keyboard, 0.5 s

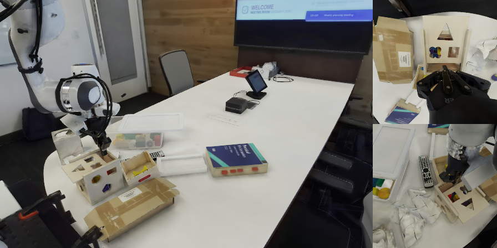R -338 489 734, 0 100 0, -70 0 71, 0. Camera 643, -1 45 89, 100 3 0

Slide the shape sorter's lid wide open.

> a26 f10 s25 x1
